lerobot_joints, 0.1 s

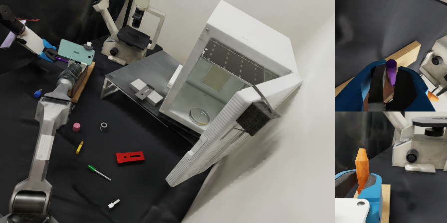R joints 39 148 -122 36 -14 103, 661 177 106, 88 44 -18, 45 -90 0, 21. L joints 15 110 -88 -29 44 61, 549 262 78, 64 -24 -73, 76 33 56, 14. Camera -174 -509 867, 74 13 -66, 47 -80 37
{"right_j1.pos": 39.4, "right_j2.pos": 148.2, "right_j3.pos": -122.2, "right_j4.pos": 36.4, "right_j5.pos": -14.1, "right_j6.pos": 102.9, "right_grip.pos": 14, "left_j1.pos": 14.7, "left_j2.pos": 110.3, "left_j3.pos": -88.0, "left_j4.pos": -28.5, "left_j5.pos": 44.4, "left_j6.pos": 60.8, "left_grip.pos": 9}

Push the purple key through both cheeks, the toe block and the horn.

{"right_j1.pos": 39.5, "right_j2.pos": 147.9, "right_j3.pos": -121.6, "right_j4.pos": 36.0, "right_j5.pos": -14.4, "right_j6.pos": 103.3, "right_grip.pos": 2, "left_j1.pos": 14.7, "left_j2.pos": 110.3, "left_j3.pos": -88.0, "left_j4.pos": -28.5, "left_j5.pos": 44.4, "left_j6.pos": 60.8, "left_grip.pos": 0}
